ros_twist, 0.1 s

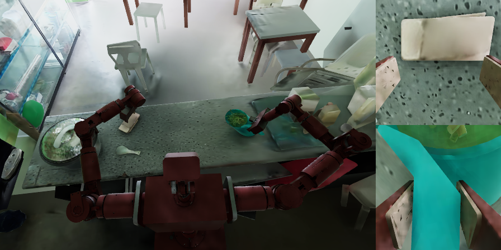R 442 -401 115, 22 30 -93, 80 -60 -1, 31. L 567 332 116, 13 27 -95, 89 -45 -1, 70. Camera -178 -21 1124, 55 -1 -84, -5 -100 -2

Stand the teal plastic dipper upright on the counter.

right_twist: {linear: {x: -0.003, y: 0.005, z: 0.101}, angular: {x: 0.06, y: -0.05, z: 0.00}}
right_gripper: {position: 0.000}
left_twist: {linear: {x: 0.000, y: 0.000, z: 0.000}, angular: {x: 0.00, y: 0.00, z: 0.00}}
left_gripper: {position: 0.070}
